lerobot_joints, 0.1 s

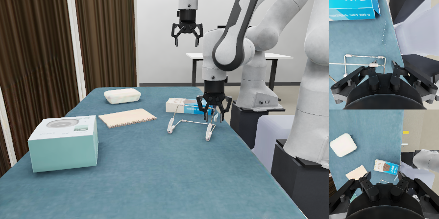R joints 0 -40 0 -153 0 113 45, 336 -250 303, 1 0 -100, -100 0 -1, 85. L joints -40 1 -2 -165 -5 163 27, 250 27 40, -5 1 -100, -95 32 5, 47. Camera 467 909 360, -2 -95 -31, -100 2 0
{"right_j1.pos": -0.3, "right_j2.pos": -39.7, "right_j3.pos": 0.3, "right_j4.pos": -152.9, "right_j5.pos": 0.1, "right_j6.pos": 113.5, "right_j7.pos": 45.0, "right_grip.pos": 100, "left_j1.pos": -39.8, "left_j2.pos": 0.8, "left_j3.pos": -2.2, "left_j4.pos": -165.2, "left_j5.pos": -4.7, "left_j6.pos": 163.2, "left_j7.pos": 26.5, "left_grip.pos": 56}

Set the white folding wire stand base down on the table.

{"right_j1.pos": -0.3, "right_j2.pos": -39.7, "right_j3.pos": 0.3, "right_j4.pos": -152.9, "right_j5.pos": 0.1, "right_j6.pos": 113.5, "right_j7.pos": 45.0, "right_grip.pos": 100, "left_j1.pos": -38.5, "left_j2.pos": -1.0, "left_j3.pos": -1.3, "left_j4.pos": -166.2, "left_j5.pos": -4.3, "left_j6.pos": 162.4, "left_j7.pos": 28.3, "left_grip.pos": 55}
